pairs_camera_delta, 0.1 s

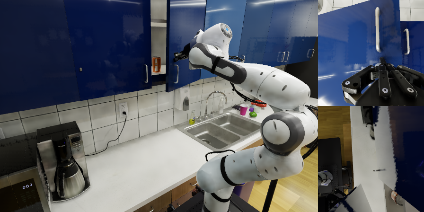R 94 -261 1002, -52 13 85, -82 21 -53, 0. Camera 866, 0 -93 -36

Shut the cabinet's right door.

position x=-67 y=-37 z=+54 rotation rx=-0.5 ry=+0.1 rz=+0.5 grip=+1
